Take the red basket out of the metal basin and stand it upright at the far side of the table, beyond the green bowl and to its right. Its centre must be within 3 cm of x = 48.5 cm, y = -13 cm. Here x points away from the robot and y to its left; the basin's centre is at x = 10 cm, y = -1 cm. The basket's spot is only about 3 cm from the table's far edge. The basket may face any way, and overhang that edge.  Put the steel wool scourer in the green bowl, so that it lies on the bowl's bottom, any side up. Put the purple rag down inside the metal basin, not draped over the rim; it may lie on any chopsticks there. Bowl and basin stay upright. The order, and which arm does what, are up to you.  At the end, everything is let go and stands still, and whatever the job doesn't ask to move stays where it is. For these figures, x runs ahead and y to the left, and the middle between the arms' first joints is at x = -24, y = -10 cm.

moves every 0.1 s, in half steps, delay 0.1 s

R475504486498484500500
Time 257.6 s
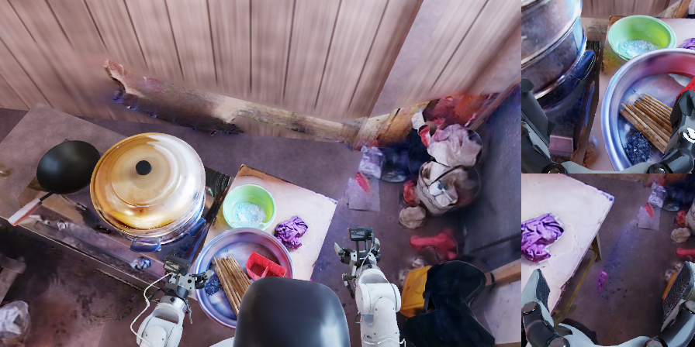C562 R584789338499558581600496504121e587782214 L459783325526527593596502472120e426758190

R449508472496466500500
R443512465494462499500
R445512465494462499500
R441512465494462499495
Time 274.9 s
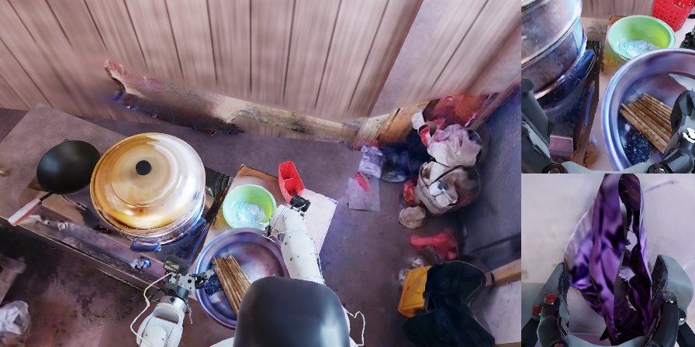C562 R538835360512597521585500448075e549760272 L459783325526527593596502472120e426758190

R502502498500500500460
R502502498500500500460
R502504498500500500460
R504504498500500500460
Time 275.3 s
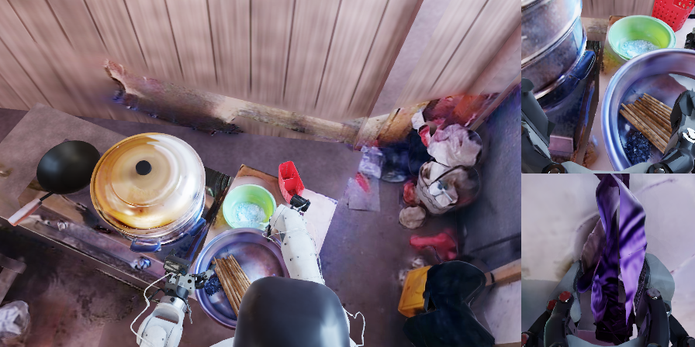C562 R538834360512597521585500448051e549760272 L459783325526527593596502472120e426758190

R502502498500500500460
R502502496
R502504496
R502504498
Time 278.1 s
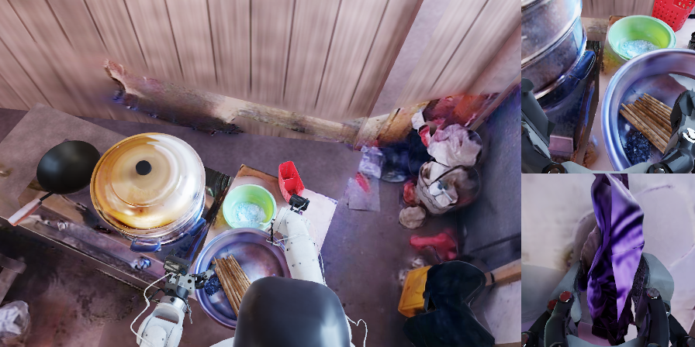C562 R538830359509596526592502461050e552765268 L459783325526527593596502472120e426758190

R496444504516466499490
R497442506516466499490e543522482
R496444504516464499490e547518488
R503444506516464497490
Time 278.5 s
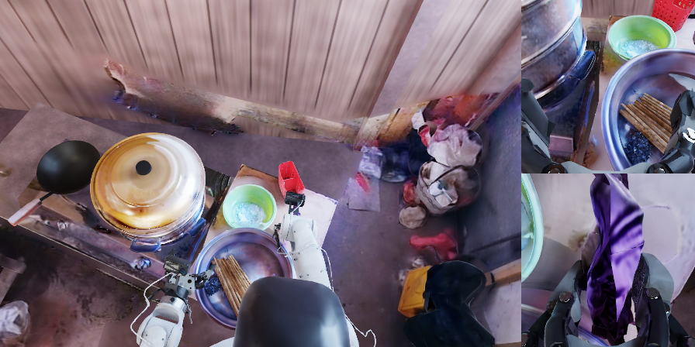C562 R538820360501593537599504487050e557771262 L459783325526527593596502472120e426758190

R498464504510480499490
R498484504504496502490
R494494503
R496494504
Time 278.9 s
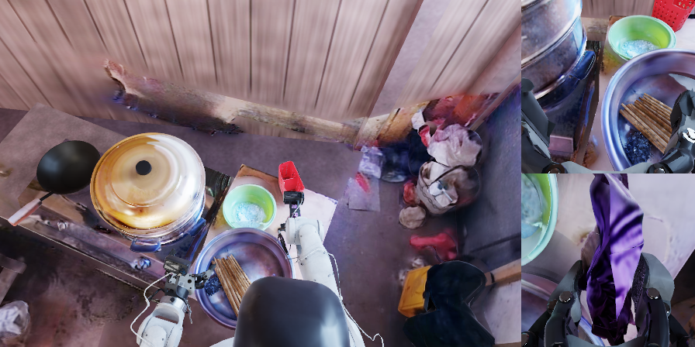C562 R538815360498591541600503499050e562773261 L459783325526527593596502472120e426758190

R496494504
R496494504
R496494504
R496494504
R496494502
R498496502
R498496502
R498496502
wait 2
R498476500506484499490
R496456500512468499490
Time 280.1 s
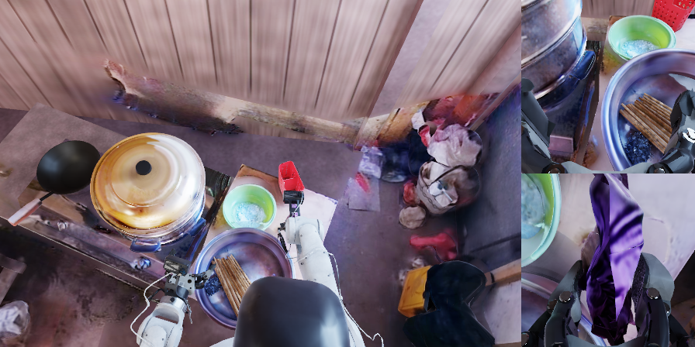C562 R538813360496591542600504502050e562773261 L459783325526527593596502472120e426758190

R495448492514466497490
R490450483512466497490
R475460466506472497490
R465472451500482498490
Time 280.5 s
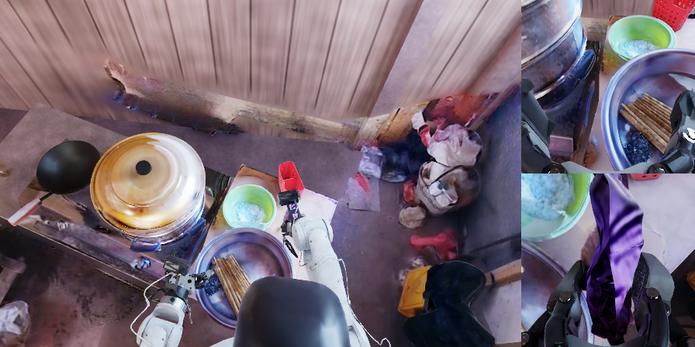C562 R535803358486587547597501526050e568774259 L459783325526527593596502472120e426758190

R459478449500484498490
R470488453499490492490
R465494447495498492490e592448546
R463498445493498493490e573442548
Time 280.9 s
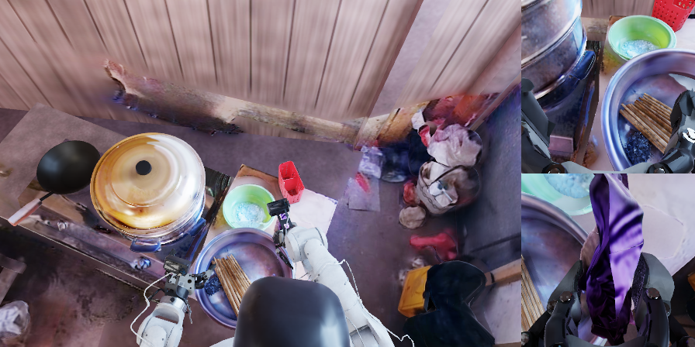C562 R527800347483588543595503532050e582771262 L459783325526527593596502472120e426758190

R479496468499496492490
R475504468499498494490
R464512453494502497490e512472525
R457516442492500497490e511466531
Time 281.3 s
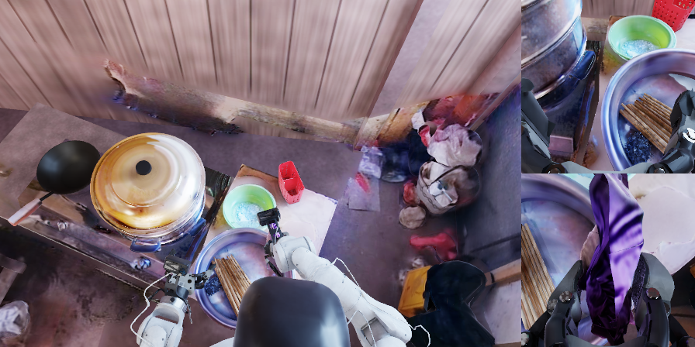C562 R518801336485591539595502532050e590763269 L459783325526527593596502472120e426758190

R477506468
R484528475498498496490
R480550474
R477562466496500498490e489512493
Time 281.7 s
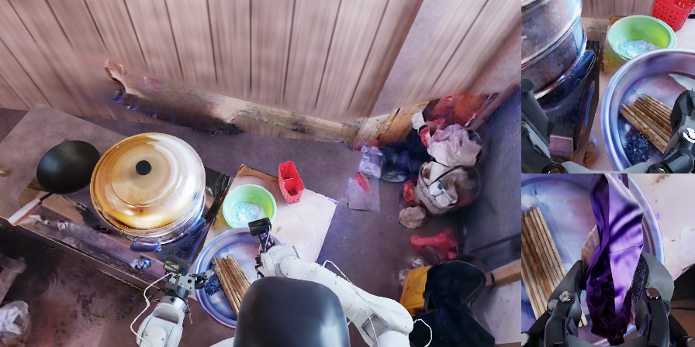C562 R514804331487592538595500532050e590760271 L459783325526527593596502472120e426758190

R484544475e496502500
R497536490
R500536498
R499540494
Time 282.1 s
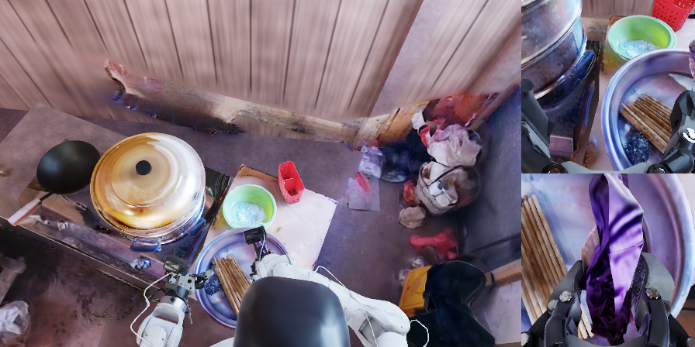C562 R512813328487592537595500532049e589762270 L459783325526527593596502472120e426758190

R499534494
R500528496
R500522496
R500518496
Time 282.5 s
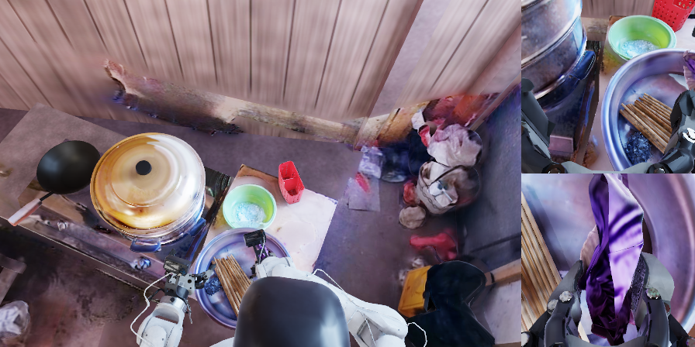C562 R512819327488592537595500532049e588765267 L459783325526527593596502472120e426758190

R500518496
R500518496
R498518496498500498490
R498514496
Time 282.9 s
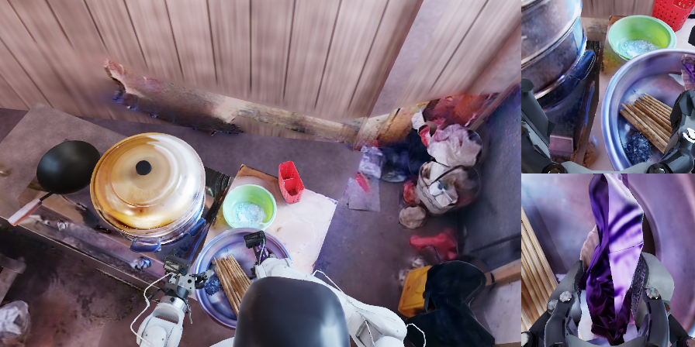C562 R512822327488592536595500532049e588766267 L459783325526527593596502472120e426758190

R500508496
R500504498
hold
hold
R500502498500500500540
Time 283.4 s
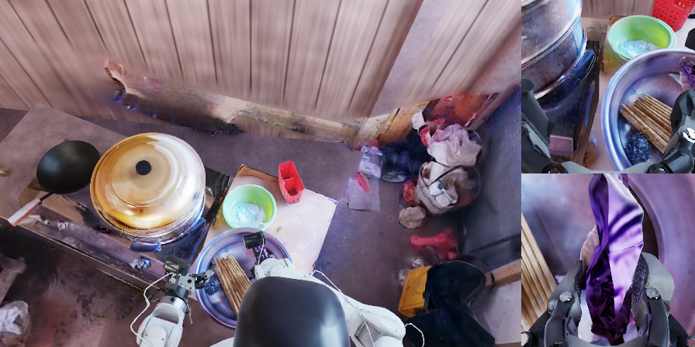C562 R511823327488593536595500532049e587766267 L459783325526527593596502472120e426758190

R500502498500500500540
R500502498500500500534
R502502498500500500514
hold
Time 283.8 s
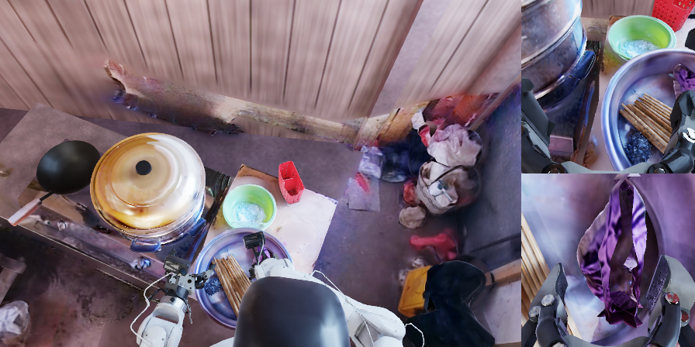C562 R511823327488593536595500532088e587766267 L459783325526527593596502472120e426758190

hold
hold
hold
R505460493
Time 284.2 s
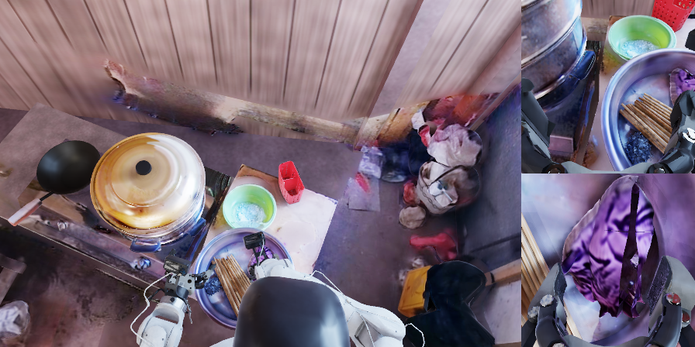C562 R511823327488593536595500532089e588765267 L459783325526527593596502472120e426758190

R509418489
R515396493
R523398492
R537404491
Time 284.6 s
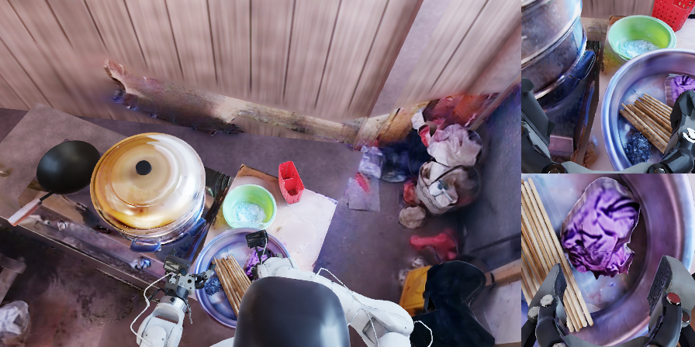C562 R514809323488593535595500531089e593760271 L459783325526527593596502472120e426758190

R547408488
R561414488
R563416486
R565420484
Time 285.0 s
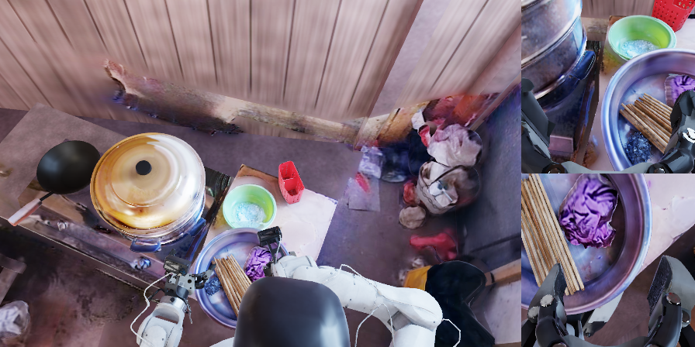C562 R524791320488593535595501532089e605744275 L459783325526527593596502472120e426758190

R565420484
R540448494
R512478503
hold
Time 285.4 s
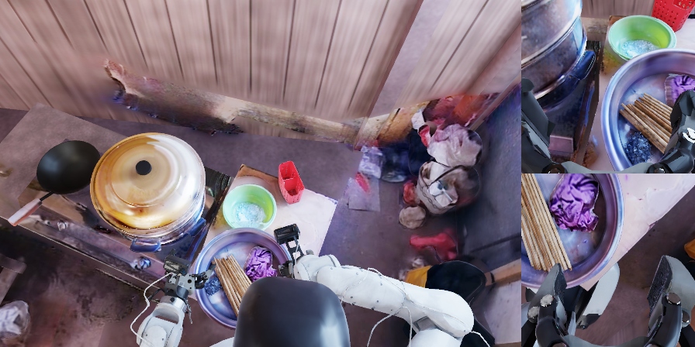C562 R534779317488593536595500532089e616733273 L459783325526527593596502472120e426758190

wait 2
R500500500500500500500 L512508497491508509495
L524518494482518518495
L530512495482522522493
L528512497482522522495
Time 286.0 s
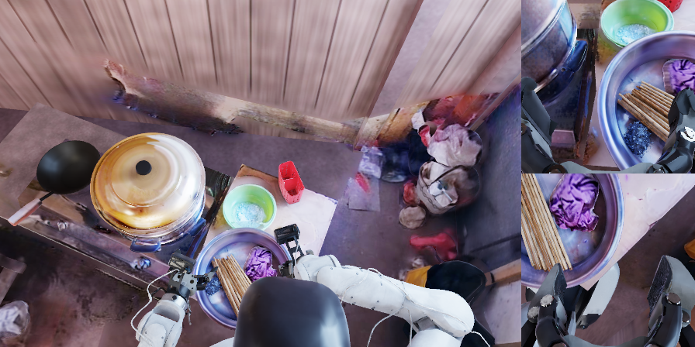C562 R534779317487593536595500532089e616733273 L462786324530539587593507465115e422759193

L526512496482522522493
L524510496482522522495
L524510496482522522493
L522510496484522522495
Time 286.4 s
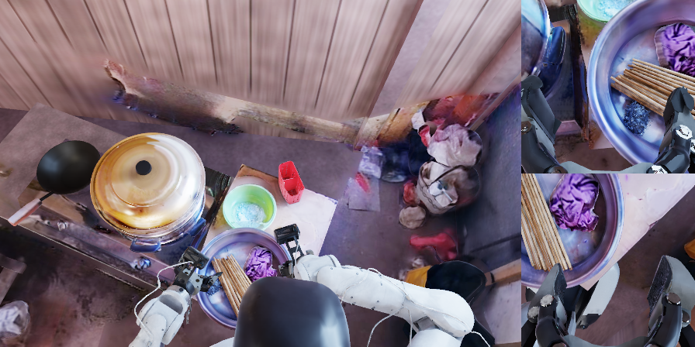C562 R534779317487593536595500532089e616733273 L466791322535557574585515449107e415762202

L520512494484522522492
L516514495482522522494
L514514495482520522493
L512514495482520522495
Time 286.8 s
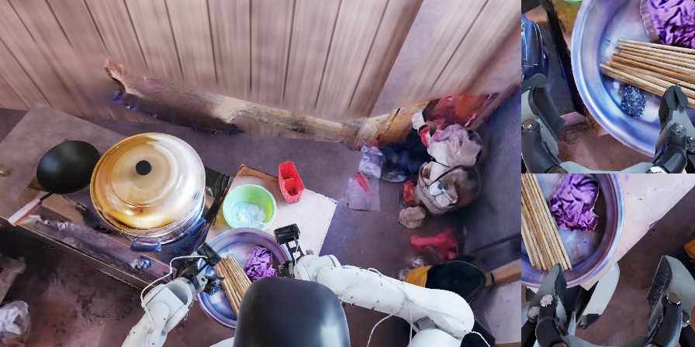C562 R534779317487593536595500532089e616733273 L470794320535572559573519434099e411765215

L511516493480522522493
L508516495482522522495
L505514493482522522493e467486585
L503516492480520522495e464476590
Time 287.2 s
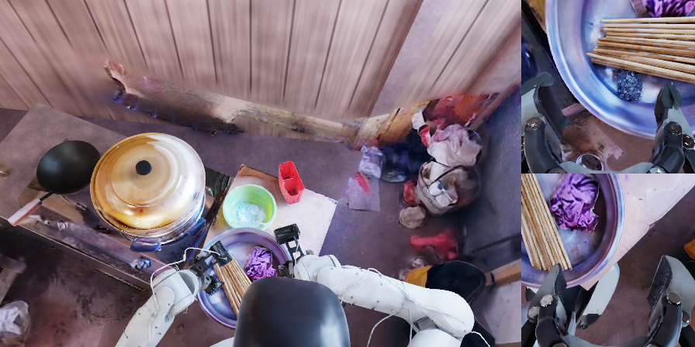C562 R534779317487593536595500532089e616733273 L472798317531586542559518421091e408767230

L495516494482520524492
L497516492482522522494
L495518490482522522493e442416616
L487518493482520526495e452408617
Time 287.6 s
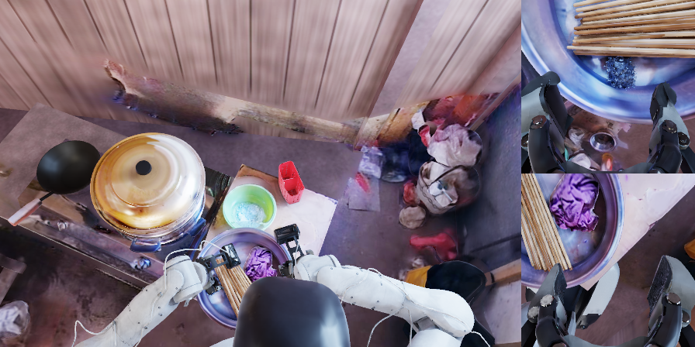C562 R534779317487593536595500532089e616733273 L472802314523595523543512411082e401760249

L486516495484520526493
L486512497486518521495
L490510497489514515500e497448560
L488508499491510515495
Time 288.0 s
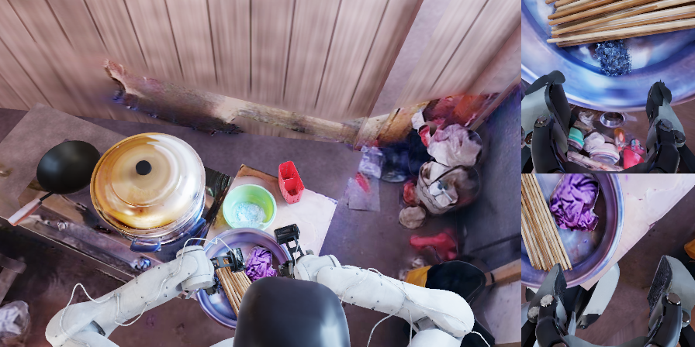C562 R534779317487593536595500532089e616733273 L471806311511599509529505405075e396746267

L490508497491510513495
L491508495489510513500
L493508495491510511500e510462541
L494504503497506506500
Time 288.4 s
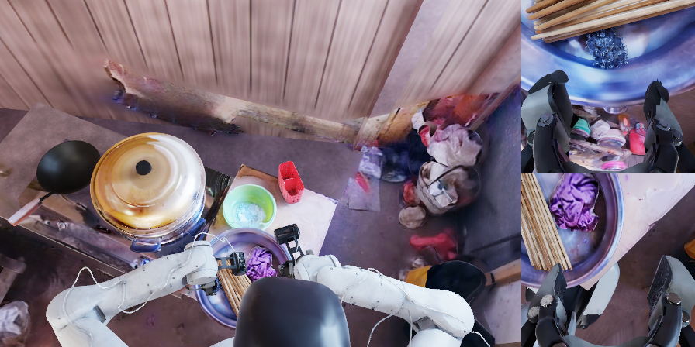C562 R534779317487593536595500532089e616733273 L469808309502600500522500402070e397739275

L496500504
hold
hold
hold
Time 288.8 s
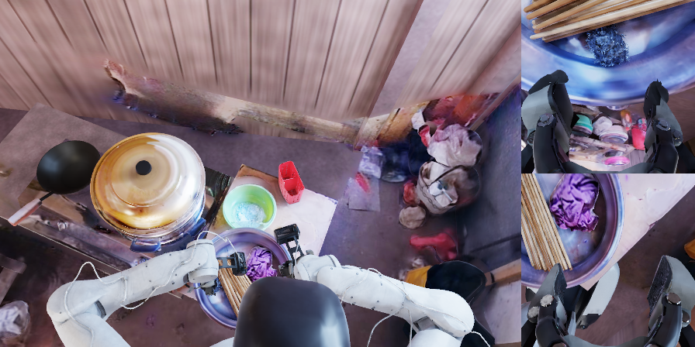C562 R534779317487593536595500532089e616733273 L468808310500600500520500402070e398737278

L500530500
L500556500
L499564492
L499538494e505490512
L501530494e503484516
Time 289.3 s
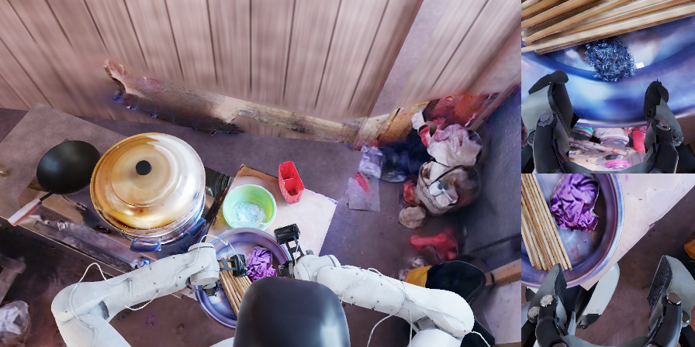C562 R534779317487593536595500532089e616733273 L469817309501600500520499402070e399739277

L496528504
L498530500
L500526498
L502522496e505492510
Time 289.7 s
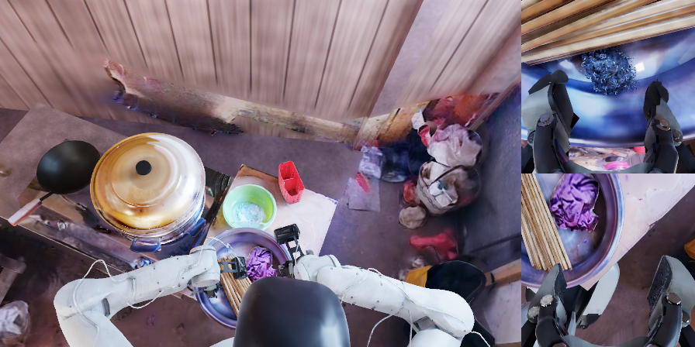C562 R534779317487593536595500532089e616733273 L468822310500600500520500402070e400738279

L502518498e505488514
L498514502
L500514502
L500516500
